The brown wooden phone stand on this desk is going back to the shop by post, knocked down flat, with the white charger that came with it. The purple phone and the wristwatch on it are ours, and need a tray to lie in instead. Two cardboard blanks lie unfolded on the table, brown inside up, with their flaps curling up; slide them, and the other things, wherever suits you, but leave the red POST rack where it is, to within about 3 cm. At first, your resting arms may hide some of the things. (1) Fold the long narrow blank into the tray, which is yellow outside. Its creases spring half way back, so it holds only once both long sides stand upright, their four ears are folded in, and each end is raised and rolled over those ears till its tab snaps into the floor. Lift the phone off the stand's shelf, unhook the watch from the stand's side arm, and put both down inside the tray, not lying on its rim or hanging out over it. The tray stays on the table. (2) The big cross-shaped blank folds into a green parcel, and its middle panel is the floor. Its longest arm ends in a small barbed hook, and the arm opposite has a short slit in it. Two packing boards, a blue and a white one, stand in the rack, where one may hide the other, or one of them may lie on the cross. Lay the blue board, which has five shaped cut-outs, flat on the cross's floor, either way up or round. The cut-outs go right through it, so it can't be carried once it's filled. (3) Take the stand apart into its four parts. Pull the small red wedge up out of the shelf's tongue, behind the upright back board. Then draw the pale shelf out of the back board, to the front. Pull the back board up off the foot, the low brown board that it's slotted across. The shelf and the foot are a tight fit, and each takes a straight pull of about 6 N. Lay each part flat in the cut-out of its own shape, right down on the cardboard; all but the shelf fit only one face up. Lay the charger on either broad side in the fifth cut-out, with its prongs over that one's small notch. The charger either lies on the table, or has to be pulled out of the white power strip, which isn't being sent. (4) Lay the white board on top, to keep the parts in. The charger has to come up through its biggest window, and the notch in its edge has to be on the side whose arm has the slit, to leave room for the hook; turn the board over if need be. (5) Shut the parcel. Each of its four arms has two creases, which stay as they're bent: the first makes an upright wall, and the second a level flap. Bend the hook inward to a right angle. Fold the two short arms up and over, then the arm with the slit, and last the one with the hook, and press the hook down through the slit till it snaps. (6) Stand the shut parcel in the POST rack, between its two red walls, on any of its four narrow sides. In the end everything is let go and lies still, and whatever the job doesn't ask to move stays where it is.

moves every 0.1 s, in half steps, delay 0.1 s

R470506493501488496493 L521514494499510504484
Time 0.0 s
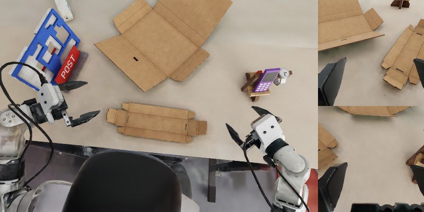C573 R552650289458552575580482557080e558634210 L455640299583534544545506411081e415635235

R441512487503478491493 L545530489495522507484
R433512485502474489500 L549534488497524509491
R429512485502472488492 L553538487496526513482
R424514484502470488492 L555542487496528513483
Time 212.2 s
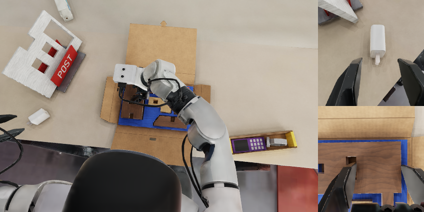C573 R477666312456590503509501600055e522617273 L399659286561564547561499421042e408616242

R502500502500500502490
R503502504
R503502504498502502490
R503504504
R500508500
R498510498
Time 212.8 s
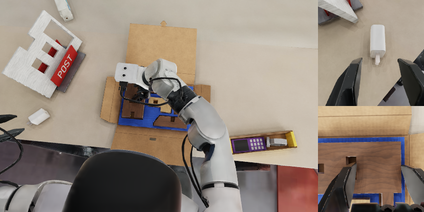C573 R478667313456590503509501600055e522618273 L399659286561564547561499421042e408616242

R498514498
R498516498
R500514498
R500510498
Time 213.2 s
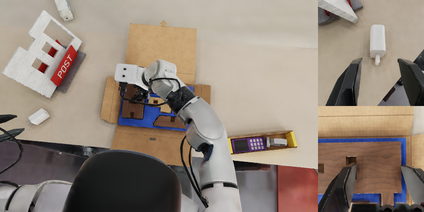C573 R477668313455589503509501600055e521618272 L399659286561564547561499421042e408616242

R502508498
R502506498
R499506496
R501506496
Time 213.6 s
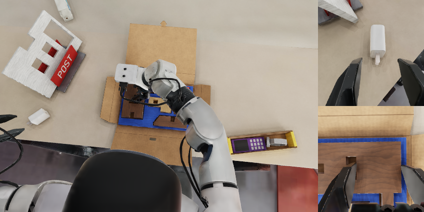C573 R477668313455589503509501600055e521618272 L399659286561564547561499421042e408616242

R500504498
hold
hold
hold
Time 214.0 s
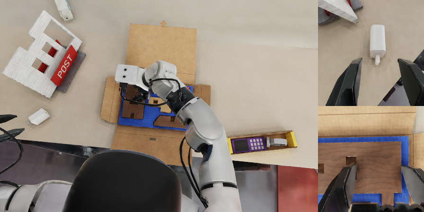C573 R477669313455589502509502600055e521619272 L399659286561564547561499421042e408616242

hold
R500500500500500502514 L516520512
R500500500500500502508 L532542525
R500484500500500502505 L541548528
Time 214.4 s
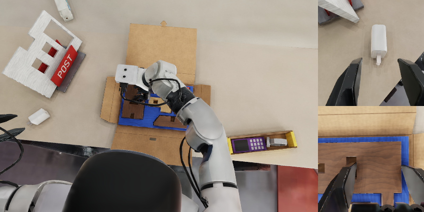C573 R477669313455589502509502600060e521618272 L400660287560565547562500421042e408617242

R500468500 L536546522
R502454500 L523528515
R500450498 L515520508
R512454498492510511500 L509510503
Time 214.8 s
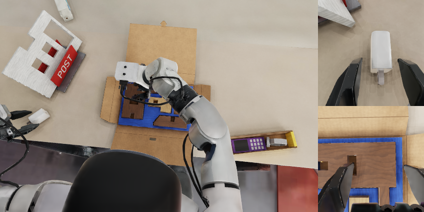C573 R478664314455589504510501600062e523617273 L405666291561565546561500421042e408618241

R524458498483516519500 L504506501
R532460499478522528500 L504504499500500498479
R534464496477524530500 L504504499502498498479
R536464496475526531500 L504504499500500498467
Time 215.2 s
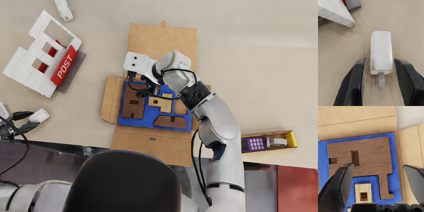C573 R483658314447585501519510598062e529615273 L406667291560565546561500421029e408619241

R536462496475526531500 L504502501502500500477
R536462496475524532500 L502480498500498498478
R538462498477524532500 L502456498500500500478
R536460498477524532500 L507432507
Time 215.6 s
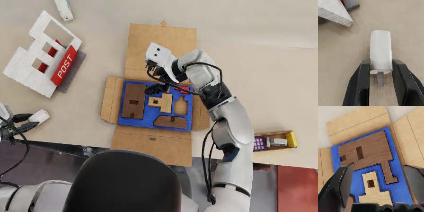C573 R490653314433575499531528591062e536615271 L406666290560566545561498421023e408617240

R538460500477526532500 L514420524512502498490
R538460500475526532500 L542434532519510495490
R540460499475526532500 L563450538530516495490
R536462500477526532500 L581464537534524494490e501472504
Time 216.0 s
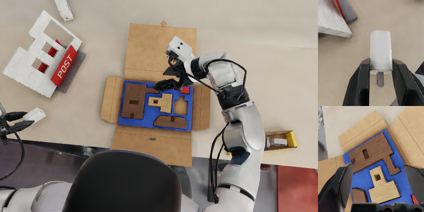C573 R497647314422562501538546580062e542615269 L409657290561565544559500419023e407607238

R536464500479524530500 L587470536534526496490e501478508
R526470500484518523500 L574478530528522497490
R514480500490510514500 L571486523526520498490
R504488497495504509500 L575486524526524500490
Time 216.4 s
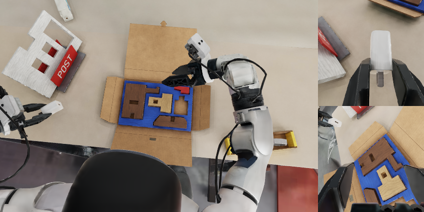C573 R503642314414551506540560570062e545615267 L422654295568557545548512413023e407604239

R502494498 L568488519524522498490
R502494498 L570490517522522498490
R502494500 L576492516524522500490
R502494500 L567494513520520501490
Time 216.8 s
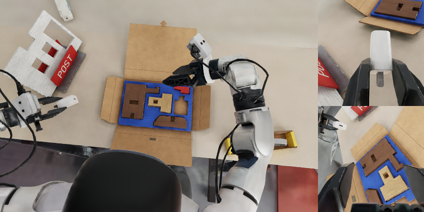C573 R503642314413549506540561568062e546615267 L433652299574551544537525410023e407605241

R500496500 L571494513520522501490
L574492516522522498490
L567496511518520499490
L566500509518520501490
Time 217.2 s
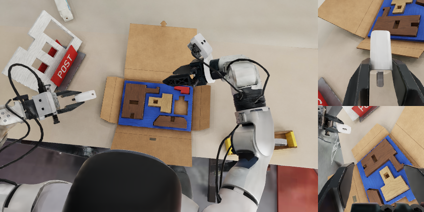C573 R503641314413549506539562568062e546615267 L446650302580544541525537411023e407609243

L573498512520522501490
L567496513520520499490
L567498511518520501490
L571496513521522503490
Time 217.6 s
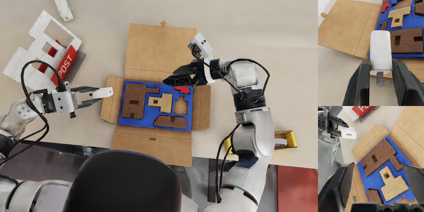C573 R503641314413548506539562568062e546615267 L458650305585540536515547413023e409616247

L567492513520522501490
L569494513520522501490
L573494514523524502490
L565494514522520500490
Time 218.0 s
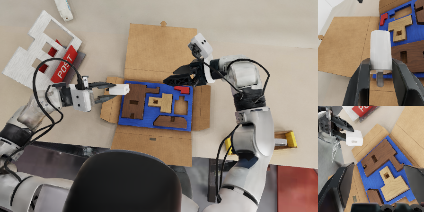C573 R503641314413548506539562568062e546615267 L470649308589535529504558418023e412623252

L565494514523520502490
L565492514522520500490
L567486515522522500490
L540492508514514502490
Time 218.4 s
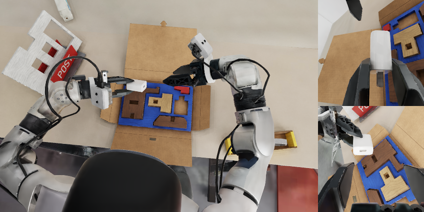C573 R503641314413548506539562568062e546615267 L482648311592532523495567426023e418629259

L534492507512512500490
L533488505514512498490
L538484508514512498490
L531484505514510498490
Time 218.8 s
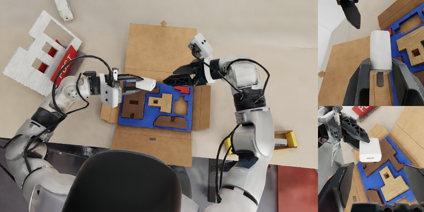C573 R503641314413548506539562568062e546615267 L487649312593532519490571430023e422631263

L527484506512510498490
L527484504512510498490
L525482504510508498490
L525484502510508496490
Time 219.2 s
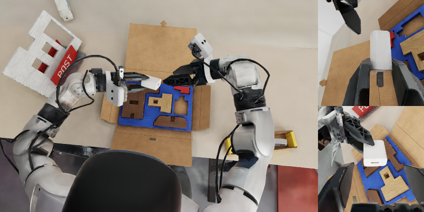C573 R503641314413548506539562568062e546615267 L491649313593532516486574434023e425632266

L525482504510508496490
L521482503510508496490
L512482502508506497490
L510482498506504497490
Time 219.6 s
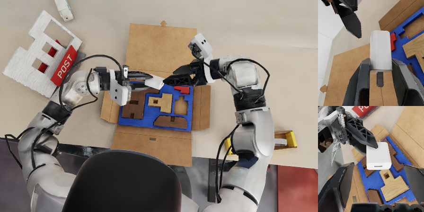C573 R503641314413548506539562568062e546615267 L493649313594532515485575436023e427632268

L510480498506504497490
L512480498506504497490
L508482501506502497490
L508486501
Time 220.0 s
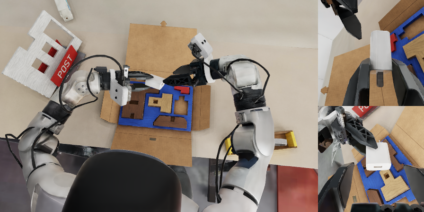C573 R503641314413548506539562568062e546615267 L494648313594531514484576436023e427632268

L504488501
L503492504
L502494502
L500496502
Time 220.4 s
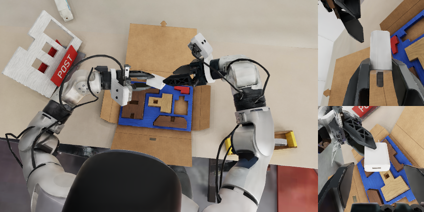C573 R503641314413548506539562568062e546615267 L494647313594531514484577438023e427632268

hold
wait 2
R484508501
R472516501502498498500
R464518502
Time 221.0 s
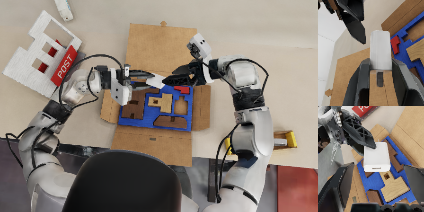C573 R502642314413549506539562569062e545616267 L494646313594530514485577438023e427632268

R470518501
R482512499
R488512498
R488510498
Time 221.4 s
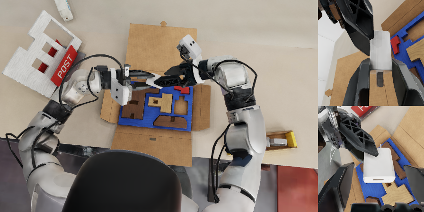C573 R497644314413549506539561569062e543617268 L494646313594530514485577438023e427632268

R484512499
R484510499
R486510498500500502500
R490510500
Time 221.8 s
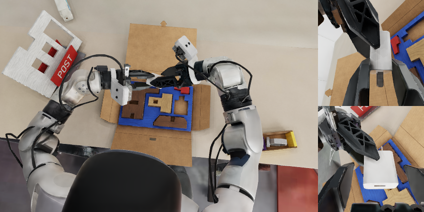C573 R495645314413549506539561569062e542618268 L494646313594530514485577438023e427632268

R490508500
R492506499
R498506500
R500506500500502500467
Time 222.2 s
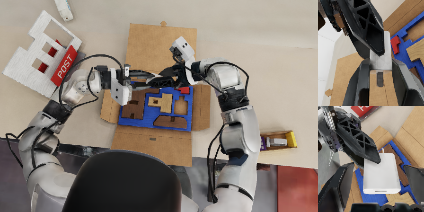C573 R493646314413549506538560570062e541619268 L494646313594530514485577438023e427632268

R500506498500502500467
R500504498500500500480
R500502498498500500491
R500502498498500500491
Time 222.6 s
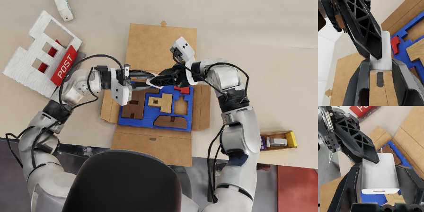C573 R493646315413549507539560570039e541619268 L494646313594530514485577438023e427632268

R500502498498500500491
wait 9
L500498500500500498509
hold
hold
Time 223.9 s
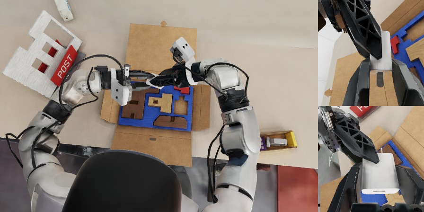C573 R493647314413549506539560569039e541619268 L494647313594530514484577438023e427632268

hold
hold
L500500502500500500519
L500500502500500500519
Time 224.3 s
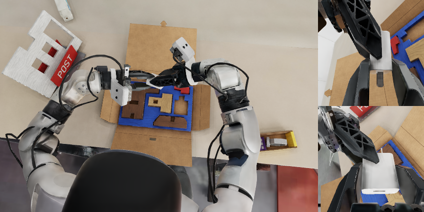C573 R493647314413549506539561569039e541619268 L494646313594530514485577438027e427632268

L500502500500502502512
L501504496
L499504496
L500504498
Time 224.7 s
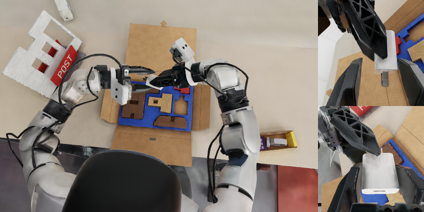C573 R493647314413549506539561569039e541620268 L494646314595529514486577438042e427632268

hold
L483496497
L469492495
L471490495
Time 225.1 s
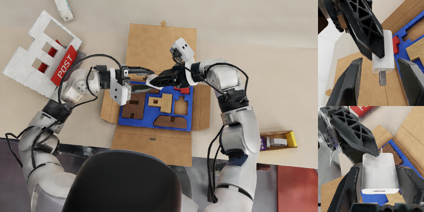C573 R493647314413549506539561569039e541620268 L493646313594530514484577438042e427632268

L475490496
L477490496
L473492496
L475494498
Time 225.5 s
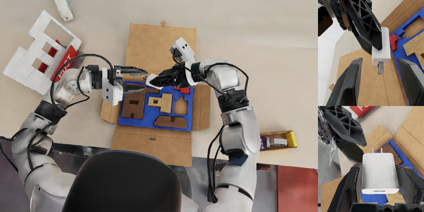C573 R493647314413549506539561569039e541620268 L489644312594530513484577438042e424630267

L481494497
L482496499498498500508
L480496499498498500508
L482496499500498500505
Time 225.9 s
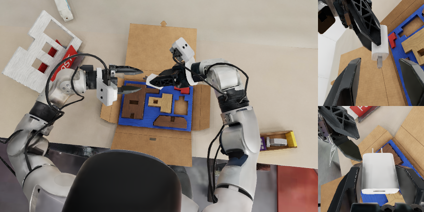C573 R493647314413549506539561569039e541620268 L486643312594530513484577438047e423629266

L486496498500498500517
L490500500500498500517
L494500501500498498510
L496500501
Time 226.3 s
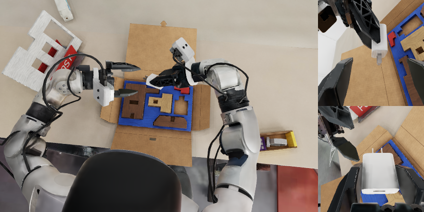C573 R493647314413549506539561569039e541620268 L484643312594530514484577438066e422629265

L494502501
L496502501
hold
hold
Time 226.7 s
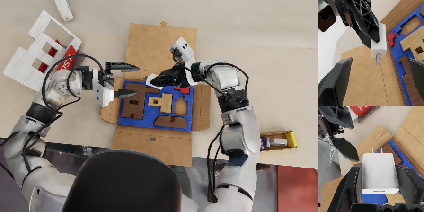C573 R493647314413549506539561569039e541620268 L484643312595530514485577438066e421629265

hold
L498498502e500498502
L497496509498496500500e500498502
L495492517495490497500e498496500
L494488527493484495500e498496498
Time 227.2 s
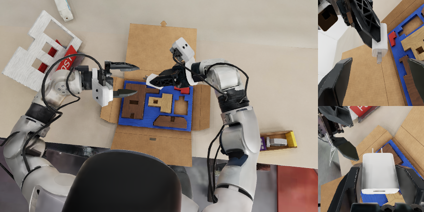C573 R493647314413549506539561569039e541620268 L484643312594529515487577437066e421629265

L492482536493478493500e496496499
L489480542492472491500e495494497
L482476550492466489500e493494495
L476478553488462490500e491494495
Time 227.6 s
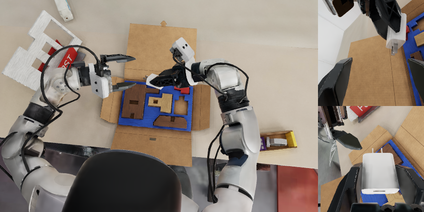C573 R493647314413549506539561569039e541620268 L482640319593526527499574433066e421628264

L471478557486458490500e493492495
L461480561486454490500e491490495
L453484562486452490500e491490495
L447490561486450490500e491490493
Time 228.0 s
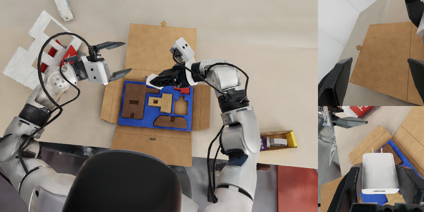C573 R493647314413549506539561569039e541620268 L476637328585523548521568430066e419627263

L439494559485446492500e491490493
L432500554485444496500e490490491
L425502547484444499500e490490491
L417508538484444503500e491488493
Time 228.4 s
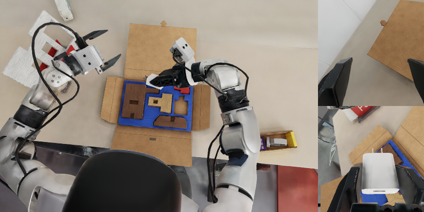C573 R493647314413549506539561569039e541620268 L466636338567525570546561435066e417625262

L412512531485444507500e490488491
L408514519486444510500e490488491
L406516509486444512500e491488493
L403518500485446517500e490486491
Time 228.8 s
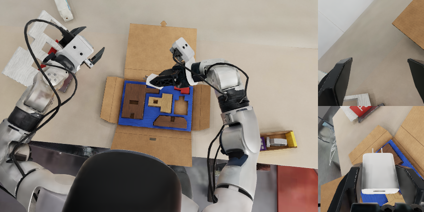C573 R493647314413549506539561569039e541620268 L451638343540534585564557448066e416623261

L403518492485450521500e491486493
L404516481485452523500e493488493
L406512473486454527500e493488493
L409508466486456529500e493488493
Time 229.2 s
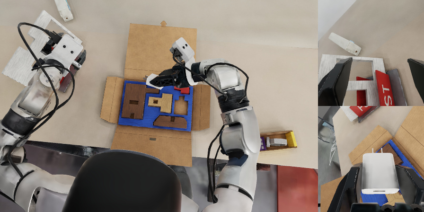C573 R493647314413549506539561569039e541620268 L435642340510545589571559462066e414621259

L413504462487460531500e493488493
L416500459489464530500e493488493
L422494458489468532500e493488493
L428490459491472532500e495490495
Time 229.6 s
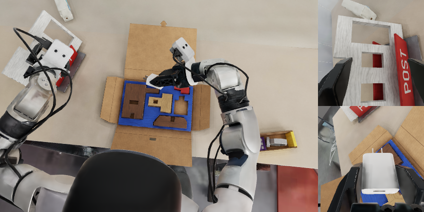C573 R493647314413549506539561569039e541620268 L422644334483552583568567471066e413619258

L435488460491474530500e495492495
L443484463494478527500e495492495
L450484468494482525500e497492496
L459484474495486521500e497494496
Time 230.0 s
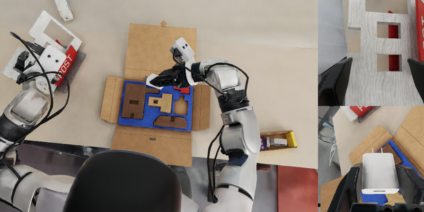C573 R493647314413549506539561569039e541620268 L413643327465553577561576475066e412617258

L467486481497488517500e498496498
L476486488500492514500e498496498
L483490495502494510500e500498498
L489490498503496506500
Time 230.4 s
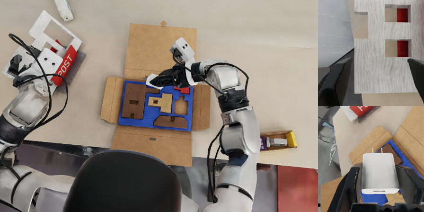C573 R493647314413549506539561569039e541620268 L409641324457553573556579476066e412617257

L490492500
L492492501
L492494501
L492494501
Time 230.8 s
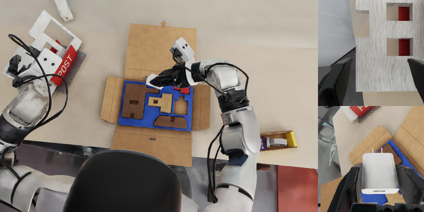C573 R493647314413549506539561569039e541620268 L409641323456552573556580476066e412617257

L494494501
L496498501
hold
hold
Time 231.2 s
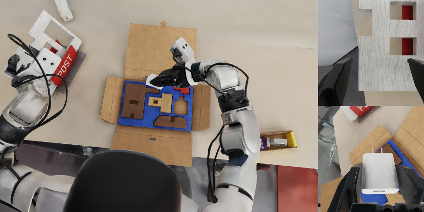C573 R493647314413549506539561569039e541620268 L408640323455551573555581477066e412617257

hold
hold
R504504497503508495490
R509508494507518491490
R511506490511522490490
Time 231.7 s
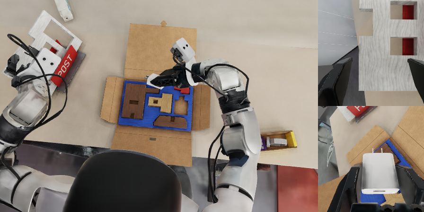C573 R494648314415551510543559568039e542621267 L408641323455551573555581478066e412617257

R509500490513522492490
R511498490513524492490
R511498492511524490490
R513500492511524490490
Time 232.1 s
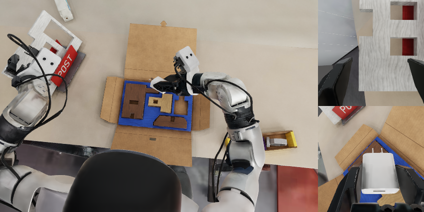C573 R497650313421556525557551564039e546628261 L408640324455551573555581478066e412617257

R513502492513524490490
R513504490513524490490
R511502490513524490490
R511502490511524490490
